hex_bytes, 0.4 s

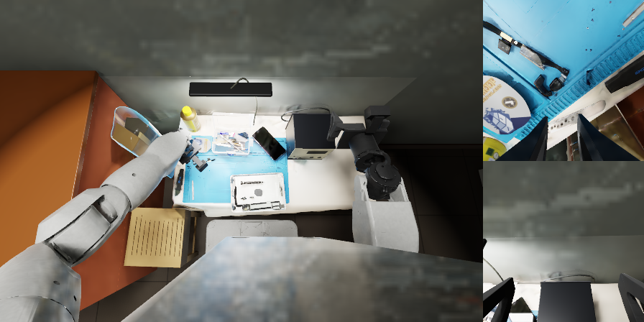R 295 590 284, -1 37 93, 100 1 1, 89. L -226 1001 288, -7 100 1, -70 -4 -72, 25. Base. Head 0 75. Camera 1072, 0 97 26, 100 0 0

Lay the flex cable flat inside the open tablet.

8008008008008008000258DC7857F282382939DB60800800800800800
